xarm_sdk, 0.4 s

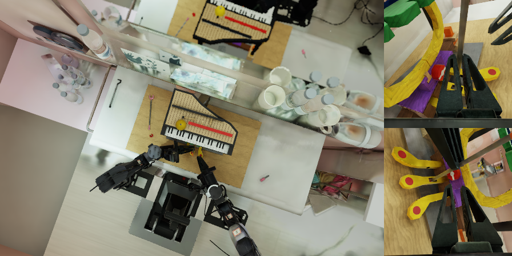R 269 -17 180, 66 70 -26, 54 -20 82, 8. L 301 36 173, 45 -89 -7, -86 -41 -29, 5. Camera 329 46 1296, 6 2 -100, 36 -93 0
right.set_servo_cartesian([269.1, -16.6, 179.7, 107.9, -30.7, 127.3])
right.set_gripper_position(70)
left.set_servo_cartesian([300.6, 35.6, 172.5, -103.7, -72.4, -139.9])
left.set_gripper_position(43)

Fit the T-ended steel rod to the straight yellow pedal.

right.set_servo_cartesian([272.2, -26.0, 190.6, 113.9, -46.3, 118.9])
right.set_gripper_position(65)
left.set_servo_cartesian([296.2, 33.9, 174.2, -93.5, -76.0, -136.0])
left.set_gripper_position(0)
